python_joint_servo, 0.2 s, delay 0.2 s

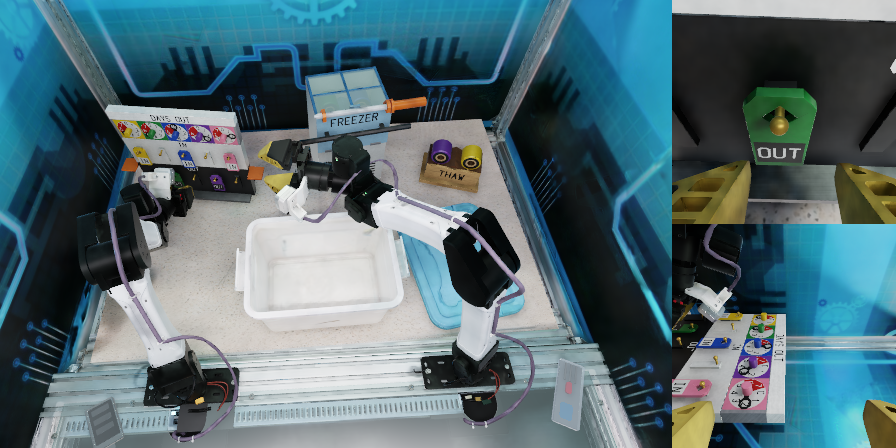R joints 39 106 78 27 -36 -91, 363 113 303, 26 97 -1, 0 1 100, 73. L joints 18 119 55 39 25 8, 510 399 54, 91 -14 -39, -14 -99 4, 43. Camera -183 2 945, 53 -3 -85, -5 -100 0
right.servo_j([0.677, 1.852, 1.353, 0.474, -0.622, -1.592])
right.gripper.move(0.073)
left.servo_j([0.316, 2.085, 0.957, 0.689, 0.435, 0.147])
left.gripper.move(0.043)

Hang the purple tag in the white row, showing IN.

right.gripper.move(0.074)
left.servo_j([0.233, 1.875, 0.689, 0.803, 0.327, 0.116])
left.gripper.move(0.044)
